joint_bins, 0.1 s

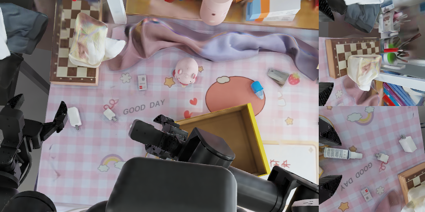R joints -8 -22 66 -134 13 89 18, 223 37 134, 26 35 -90, 93 -35 13, 57. L joints 53 23 20 -133 27 23 -6, 301 338 200, 81 -12 -58, -14 -99 1, 105. Camera 118 18 1263, 16 1 -99, 4 -100 0

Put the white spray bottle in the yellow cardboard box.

130 130 130 130 144 128 142 138 128 128 128 128 128 128 128 255
